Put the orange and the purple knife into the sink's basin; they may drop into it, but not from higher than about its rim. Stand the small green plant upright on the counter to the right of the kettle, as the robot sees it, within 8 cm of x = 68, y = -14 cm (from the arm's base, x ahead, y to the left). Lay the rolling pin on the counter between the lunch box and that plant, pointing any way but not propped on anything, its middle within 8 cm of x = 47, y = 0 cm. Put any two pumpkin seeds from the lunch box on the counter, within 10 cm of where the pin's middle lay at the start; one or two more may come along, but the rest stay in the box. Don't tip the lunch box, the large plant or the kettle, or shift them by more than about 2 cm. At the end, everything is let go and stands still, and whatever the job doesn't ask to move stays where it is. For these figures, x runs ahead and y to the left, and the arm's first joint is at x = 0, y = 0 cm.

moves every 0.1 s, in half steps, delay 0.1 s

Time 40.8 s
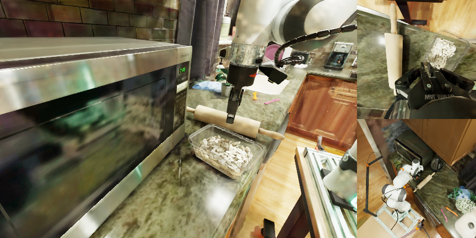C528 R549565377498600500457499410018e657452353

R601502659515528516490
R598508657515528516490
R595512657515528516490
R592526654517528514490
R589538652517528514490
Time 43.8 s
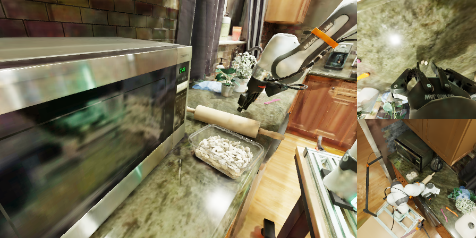C528 R583587444483596521423500437045e653453363

hold
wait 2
R502476501
R502450504
R502428531506504505506
R500412558513508509506
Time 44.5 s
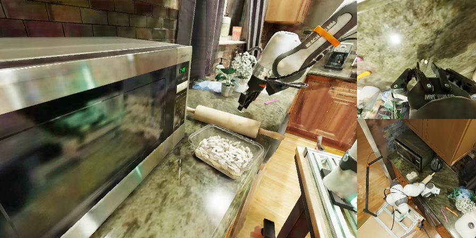C528 R583581446481595523423500436049e656452361

R500426592521512515513
R500448611525514516508
R494468624528516519515
R492484633528516519508
R490492638528518519515
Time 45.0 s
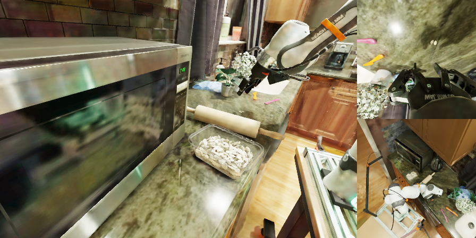C528 R585570462473588539419501441069e657453361

R487496644528518519508
R486498646528518519514
R485498645528516519507
R485500626524514518511
R485504608520512514506
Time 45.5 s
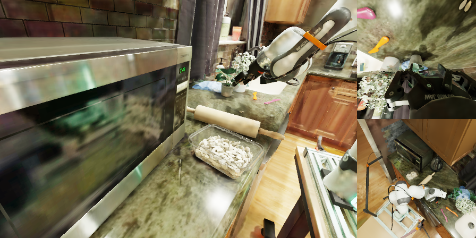C528 R585566486466574559414502449086e648454372

R483508575511510509500
R480510548505506507500
R481508531503506505500
R486506522500504506500
R487506518500504503500
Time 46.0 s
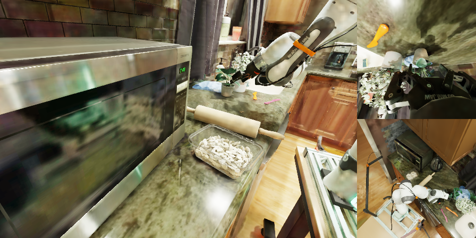C528 R584566491466571562413502450088e643456378

R489506519
R489506517
R491506511
R492506506
R496502502
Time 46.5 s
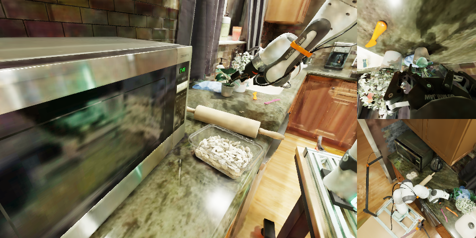C528 R583567494466571562413501451088e641457379

hold
hold
R504496498
R503498497
R503498497
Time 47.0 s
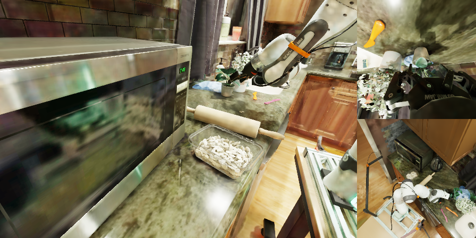C528 R582567494466570562412501452088e641458380

R501498496
R501498496
R503498497
R503498497
R503498497
R503498497
R503498497
R503498497
R504500495
R504500495
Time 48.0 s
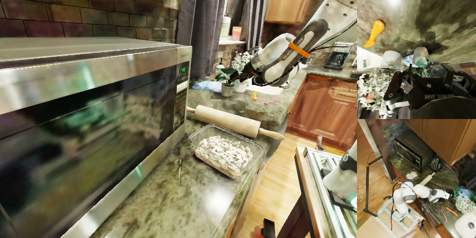C528 R582567494466570563412501452088e641458380

R504502495
R503502497
hold
hold
hold
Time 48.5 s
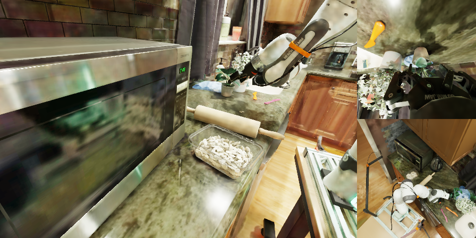C528 R582567493466570562412500452088e641457379

hold
R501516517500502500500
R503534534
R494550547
R481562560
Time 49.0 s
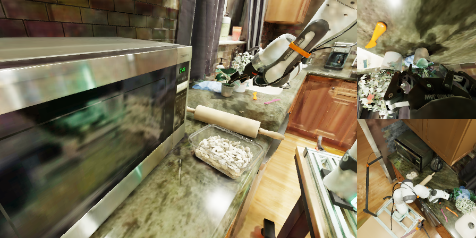C528 R584570495467571562412502452088e639459382

R467566564
R458566564
R458560562500502506500
R460554556500502506500
R468538544500502506500
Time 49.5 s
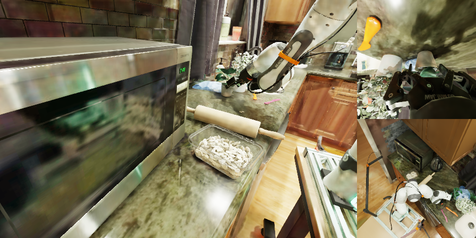C528 R581578502468571563412503452088e634463390

R474526533500502506500
R479516524499502507500
R482512519499502507500
R484510515499502507460
R486510514500502506460
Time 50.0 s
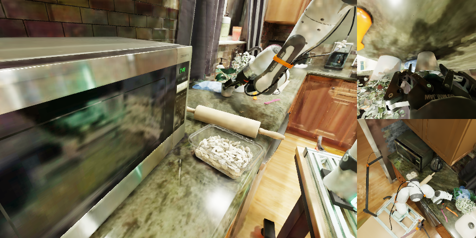C528 R580580505467571563412502452082e631466393

R487510512499502504460
R489510509499502502460
R493510505499500502460
R497512500497500500460
R501512496
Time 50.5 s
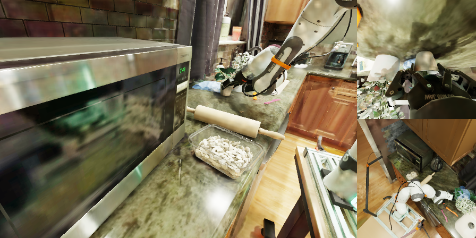C528 R578580507466569564412500453078e631467395

R502512494
R502512494
R502512494
R502494494
R502476494
R504464493
R504452493
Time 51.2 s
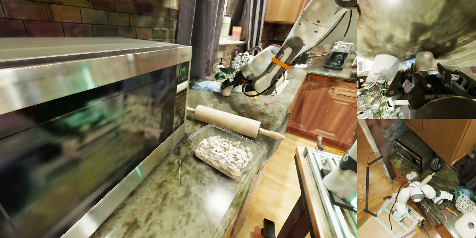C528 R578580507466570563412500453078e631467395

R504452493
R505454494
R505460494
R505466494
R505470494
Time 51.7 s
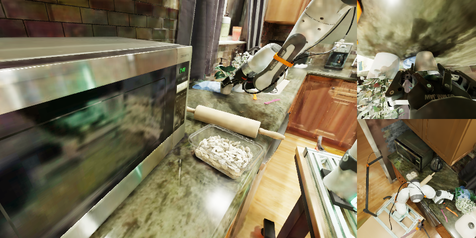C528 R578577507466570562412500453078e633466394

R505470494
R505472494
R505478491
R505490491
R503500490
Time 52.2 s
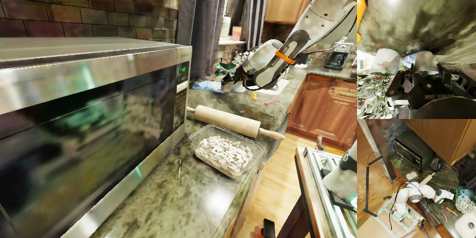C528 R578573507467570563412500453078e634464392

R502506491
R501508496
R500504500
R497502503
R496500505
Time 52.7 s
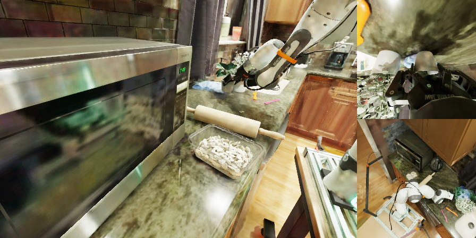C528 R578573506467571562412500453078e635464391

R496500505
R496500505
R496500505
R496500505
R496500505
R498500506
R496500505
R498500506
R498500506
R499500504
R499502504
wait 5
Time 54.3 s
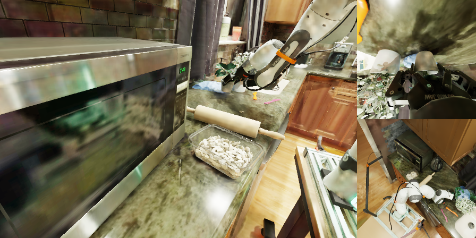C528 R578574506467571562412500453078e634464391

hold
R480498483500496500490
R456498468500492500490
R423498442500486500490
R399500422500480500490
R388500407500478500490
R389502403500476500490
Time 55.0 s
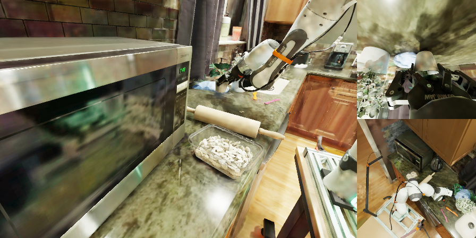C528 R563573498460570559417500444078e631464389

R393500401498476499490
R396500403498476499490
R397498405498478499490
R394498405498478499490
R392498405498478499490
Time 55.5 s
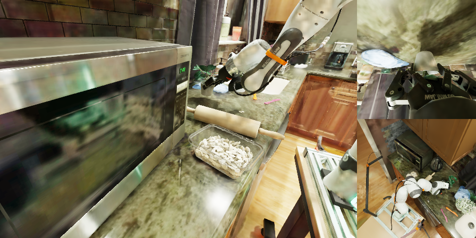C528 R538573478450570551428500430078e625464384

R391498409500476497490
R405506427500480497490
R422516444500482497490
R448528466498490496490
R469536481498494496490
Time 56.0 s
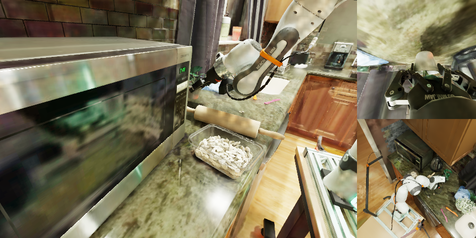C528 R522574465444569545437500422078e620466382

R484542494
R491544498
R494530500
R496518502
R499510502501502498514
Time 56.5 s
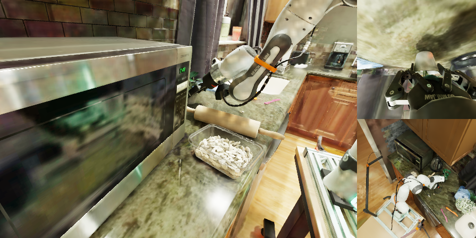C528 R520580465444570544438500421077e616468383

R501510498500502497511
R503510497500502497511
R503510497498500499505
R506510500
R504508501
